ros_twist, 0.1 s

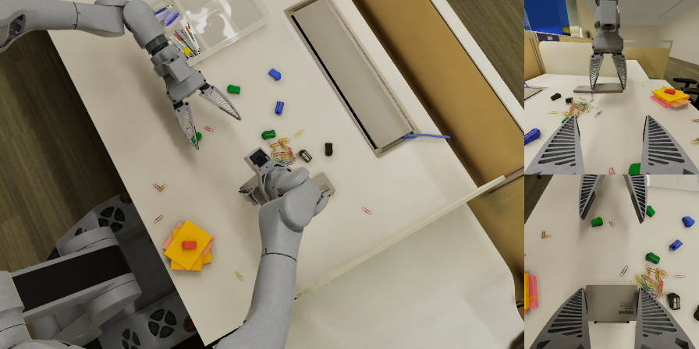R 503 -35 69, -7 37 -93, 98 20 0, 95. L 471 124 77, 13 -92 -37, -99 -14 0, 119. Camera 364 -300 1330, 12 21 -97, 88 -48 0

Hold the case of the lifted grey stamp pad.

right_twist: {linear: {x: -0.031, y: 0.142, z: 0.019}, angular: {x: 0.00, y: 0.03, z: -0.09}}
right_gripper: {position: 0.085}
left_twist: {linear: {x: 0.000, y: 0.000, z: 0.000}, angular: {x: 0.00, y: 0.00, z: 0.00}}
left_gripper: {position: 0.120}
